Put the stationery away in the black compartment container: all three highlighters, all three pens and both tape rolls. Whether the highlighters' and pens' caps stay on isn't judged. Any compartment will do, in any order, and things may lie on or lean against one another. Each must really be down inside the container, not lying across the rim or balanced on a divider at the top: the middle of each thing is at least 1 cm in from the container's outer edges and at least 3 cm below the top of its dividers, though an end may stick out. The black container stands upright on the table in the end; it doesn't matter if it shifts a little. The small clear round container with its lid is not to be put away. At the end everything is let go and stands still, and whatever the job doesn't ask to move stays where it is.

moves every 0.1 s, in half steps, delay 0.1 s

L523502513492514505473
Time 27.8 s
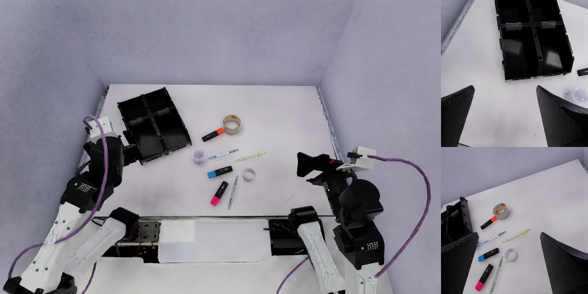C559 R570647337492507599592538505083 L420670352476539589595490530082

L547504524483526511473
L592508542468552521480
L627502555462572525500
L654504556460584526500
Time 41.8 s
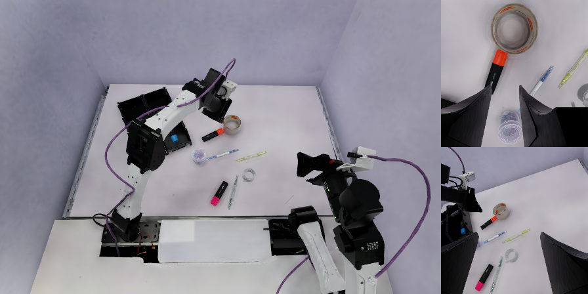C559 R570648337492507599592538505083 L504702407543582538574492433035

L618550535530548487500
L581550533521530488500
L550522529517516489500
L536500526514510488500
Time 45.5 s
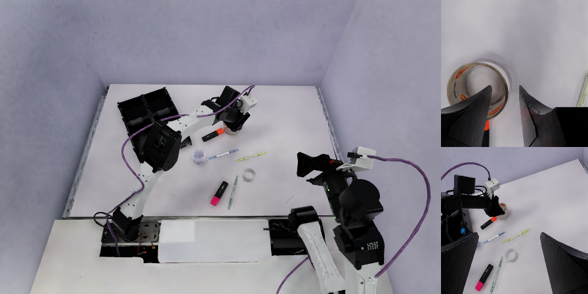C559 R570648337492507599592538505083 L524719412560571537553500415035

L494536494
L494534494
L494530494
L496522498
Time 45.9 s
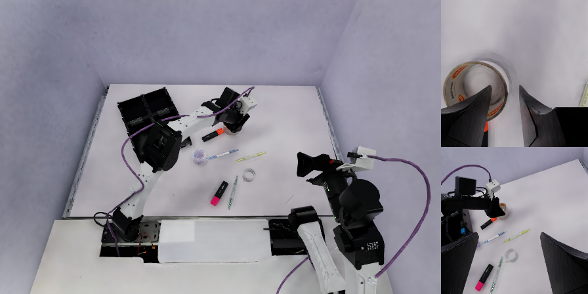C559 R570648337492507599592538505083 L524721411560572536553499415035

L498512501
L499506503
hold
hold
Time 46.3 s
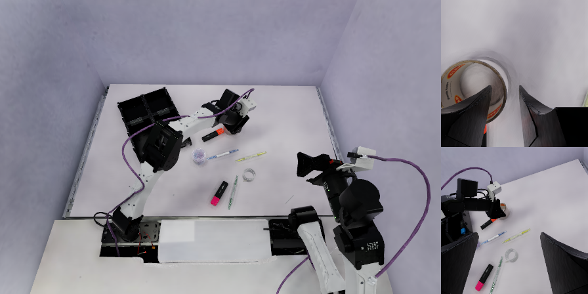C559 R570648337492507599592538505083 L524723411559572536553499415035

hold
hold
hold
L498498501501500502465
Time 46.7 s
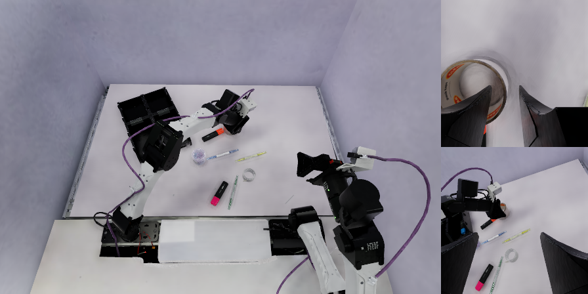C559 R570648337492507599592538505083 L524723411559572536553499415035

L498498501501500502465
L498496501500500500478
L498498501500500500494
L500498500500500500494
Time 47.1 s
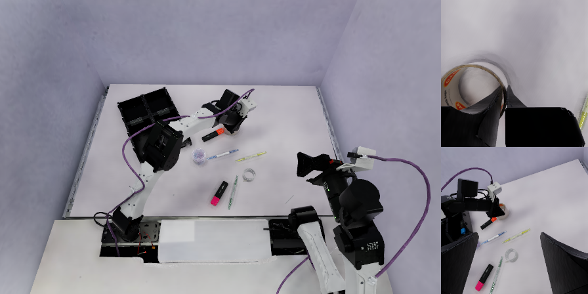C559 R570648337492507599592538505083 L524723411559572536553499415006

L500498500500500500494
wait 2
L497468499
L497438499
L472404504500498500494
L447372514503494498494
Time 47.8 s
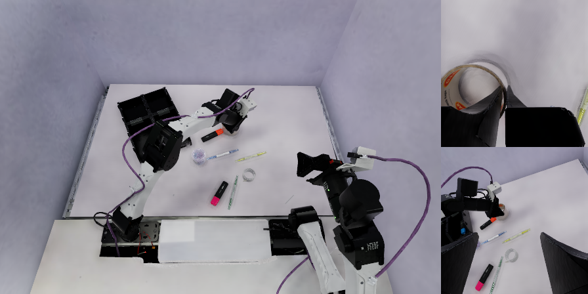C559 R570648337492507599592538505083 L523722411558573535553499415006

L397368522504490499494
L360356527506488498494
L339354532508488495494
L330374526507492496494
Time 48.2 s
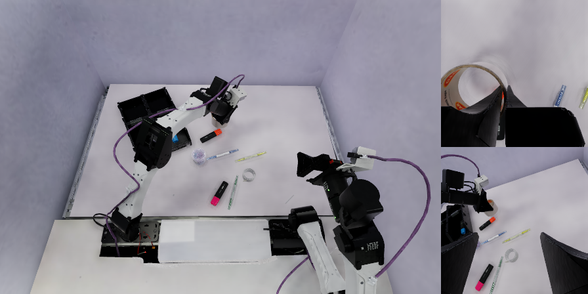C559 R570648337492507599592538505083 L508710416554575538559499419006

L331410516503494498494
L335440511502496499494
L336458505499498498494
L338458508501496497494
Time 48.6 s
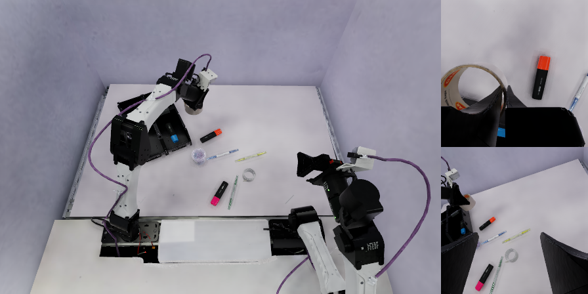C559 R570648337492507599592538505083 L479699423549575545567500426006

L340456512504496495494
L342458511506496494494
L345460511507496496494
L346460513508496495494
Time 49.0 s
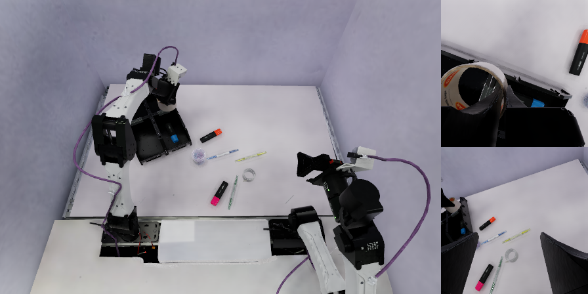C559 R570648337492507599592538505083 L449699428545576548573499432006

L348458516508492495494
L352458526511490495494
L367478527508488495494
L383504522501486494494
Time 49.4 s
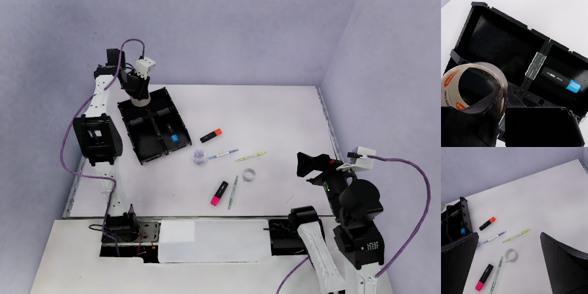C559 R570648337492507599592538505083 L421694432539573555580502441006

L421538514498490494494
L452556510498496494494
L488572508504502495494
L511586509506506494494
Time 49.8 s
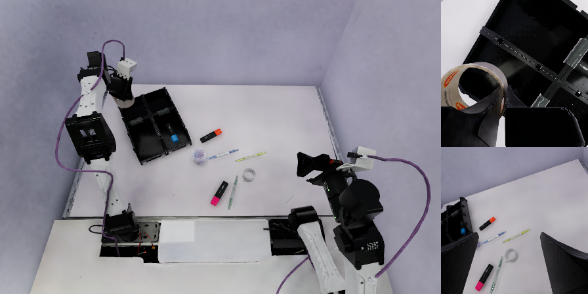C559 R570648337492507599592538505083 L405700433534575557586500448006

L520596508507508496494
L522592507505506497493
L523602499498506497493
L523614492491506497493
